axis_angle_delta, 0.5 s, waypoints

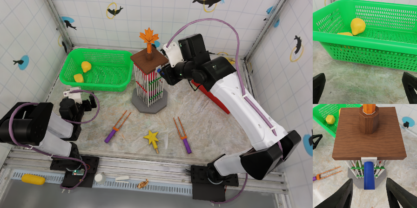R 306 -58 318, 53 52 -67, 70 -72 0, 40. L 317 343 81, 94 16 -29, 18 -98 5, 96. Camera -156 -47 829, 52 2 -85, 8 -100 2

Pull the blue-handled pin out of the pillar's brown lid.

right position: 1.4 1.2 -1.8; rotation: 0.73 -0.64 -0.24 0.8; gripper: 4.0
left position: 0.0 0.0 0.0
